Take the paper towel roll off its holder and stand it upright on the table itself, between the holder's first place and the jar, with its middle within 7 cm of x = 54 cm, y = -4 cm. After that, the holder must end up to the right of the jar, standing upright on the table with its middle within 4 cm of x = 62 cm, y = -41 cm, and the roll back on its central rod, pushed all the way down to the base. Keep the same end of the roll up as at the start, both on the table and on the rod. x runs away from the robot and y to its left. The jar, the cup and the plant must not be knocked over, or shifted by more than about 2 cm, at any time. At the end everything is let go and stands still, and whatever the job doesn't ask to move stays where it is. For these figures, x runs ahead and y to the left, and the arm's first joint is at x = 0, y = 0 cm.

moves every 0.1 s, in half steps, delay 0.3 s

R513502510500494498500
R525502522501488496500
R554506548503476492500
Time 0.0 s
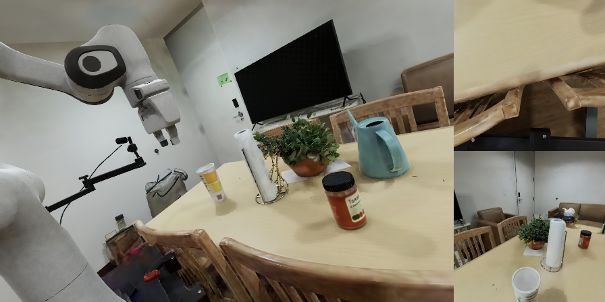C512 R455516391499600501558501418078e363428325

R574506564505468491500
R594510579509460491500
R602510584511456491500
R603508590515456492500
R601508590515454494500
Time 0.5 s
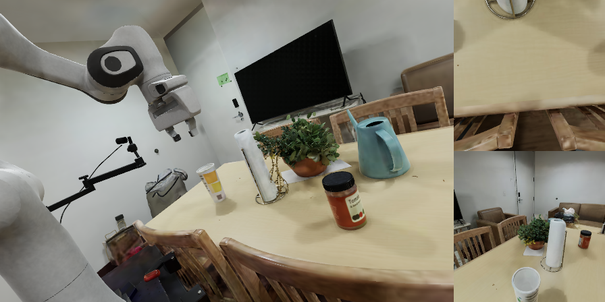C512 R466517402505600504574499432078e374424333

R597506586515456496500
R596508583515458496500
R579506571512464498500
R563504557510472499500
R542500536506482501500
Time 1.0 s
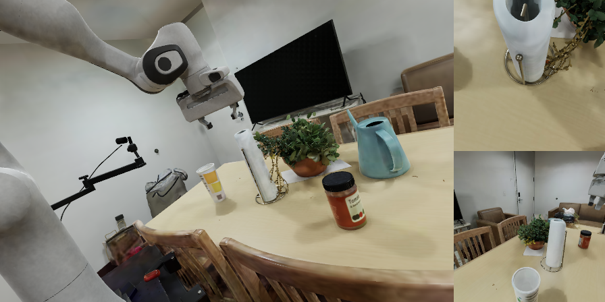C512 R492520424507598519595500468078e399423350

R527500524504488501500
R511502510502494500500
R503502504
hold
hold
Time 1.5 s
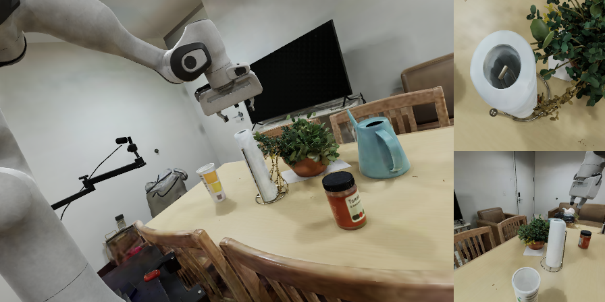C512 R505521435503596527599500487078e411427361

hold
R496510514
R491520525500498500500
R483542554500494500500
R478556572500494500500
R485562567
R496562546500498498500
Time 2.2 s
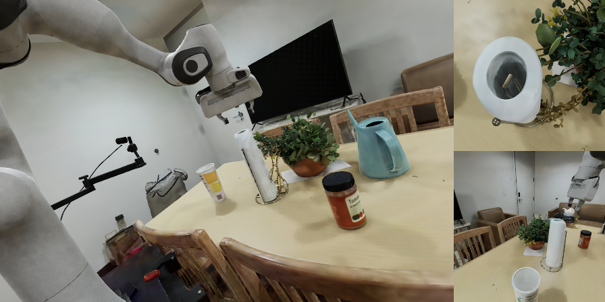C512 R503524439503596527599500489078e412429363

R503554525
R503550523
R504540517
R504530513
R501514506
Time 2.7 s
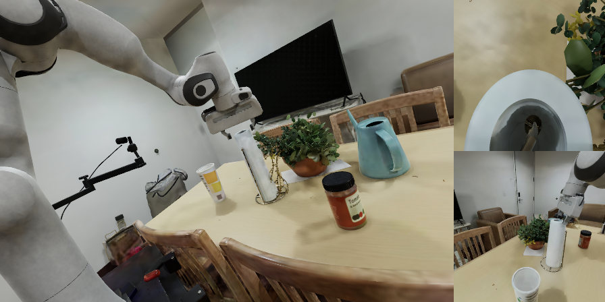C512 R500539452502596527600500492078e418434373

R501504504
hold
hold
hold
hold
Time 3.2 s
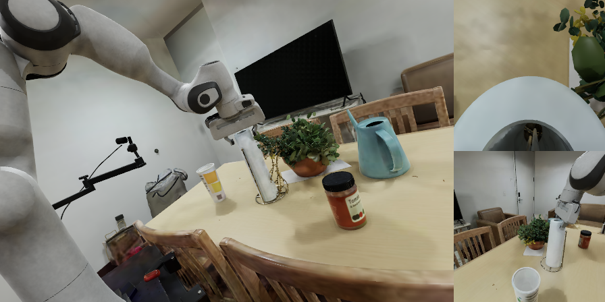C512 R500544454502596527600500492078e421437376

R500500500500500500472
R500500500500500500472
R500500500500500500487
R500500500500500500488
R500500500500500500488
R500484500
R500468500
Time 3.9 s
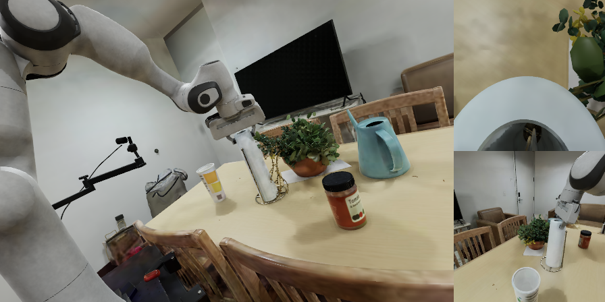C512 R500544454502596527600500492063e420436375

R500428500
R500402498
R498380498
R499378496
R501378496
R500378498
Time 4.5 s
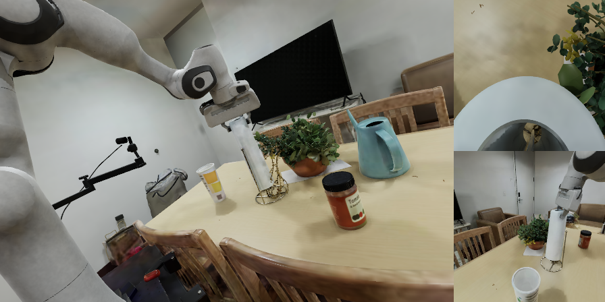C512 R501528454502596528600500492063e416433371

R500376498
R500376498
R503378496
R502380498
R501394492500504502490
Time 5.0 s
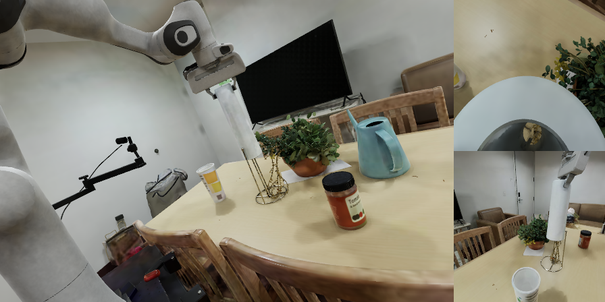C512 R500496454502596528600500493063e409428363

R502410484500508502490
R504450458498520500490
R502480440498530500490
R500524409498544500490
R500546391500554498490
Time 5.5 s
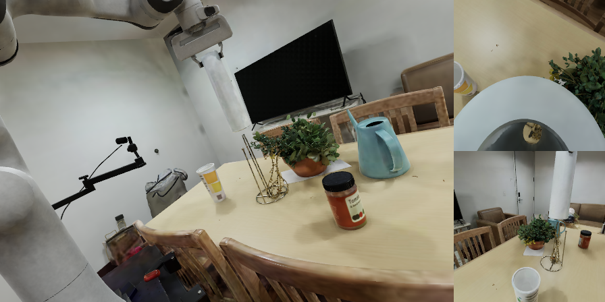C512 R501469452503596528599501488063e407426359

R502570383498556498490
R499576391500556498490
R500592407500548498490
R499604419501540496490
R498616441498530498490
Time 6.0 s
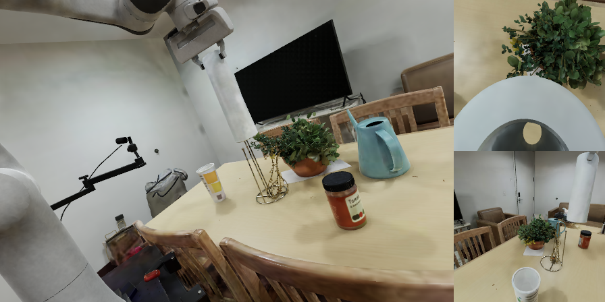C512 R502478427513596523584502446063e397423348

R500620456498522498490
R501626478500514498490
R504632488500506498490
R500626498
R502616502
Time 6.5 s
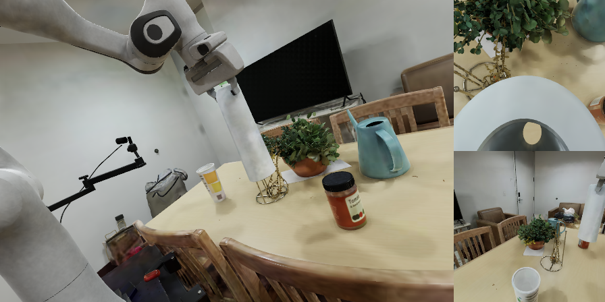C512 R502507410520597517564501423063e394422344

R502592502
R502576502
R502548500
R500534502
R500524502
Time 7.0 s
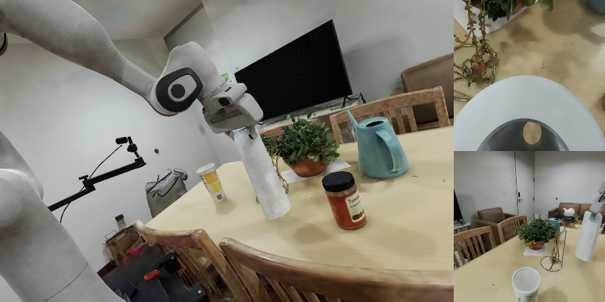C512 R502537409520597517563500422063e406425354

R500522502
R500512500
hold
hold
hold
